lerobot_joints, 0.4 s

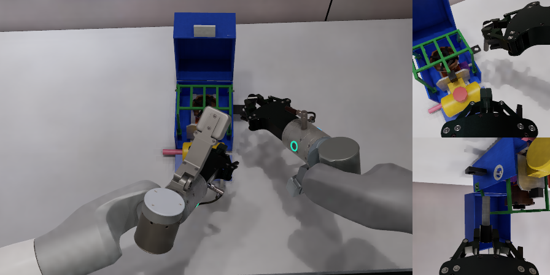R joints 110 39 -135 -92 -62 2 10, 618 -160 157, 77 38 -51, -40 91 7, 18. L joints -70 23 83 -96 -99 29 48, 536 -88 139, 69 -44 -57, -54 -84 0, 0. Camera 114 -25 1039, 45 -4 -89, -9 -100 0
{"right_j1.pos": 110.1, "right_j2.pos": 39.4, "right_j3.pos": -134.6, "right_j4.pos": -92.3, "right_j5.pos": -62.4, "right_j6.pos": 1.7, "right_j7.pos": 10.0, "right_grip.pos": 26, "left_j1.pos": -69.8, "left_j2.pos": 23.1, "left_j3.pos": 83.0, "left_j4.pos": -96.2, "left_j5.pos": -98.6, "left_j6.pos": 29.4, "left_j7.pos": 47.6, "left_grip.pos": 0}

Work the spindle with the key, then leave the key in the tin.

{"right_j1.pos": 99.7, "right_j2.pos": 34.8, "right_j3.pos": -130.2, "right_j4.pos": -79.3, "right_j5.pos": -70.6, "right_j6.pos": 2.5, "right_j7.pos": 4.8, "right_grip.pos": 0, "left_j1.pos": -69.9, "left_j2.pos": 23.1, "left_j3.pos": 83.0, "left_j4.pos": -96.2, "left_j5.pos": -98.6, "left_j6.pos": 29.4, "left_j7.pos": 47.6, "left_grip.pos": 0}
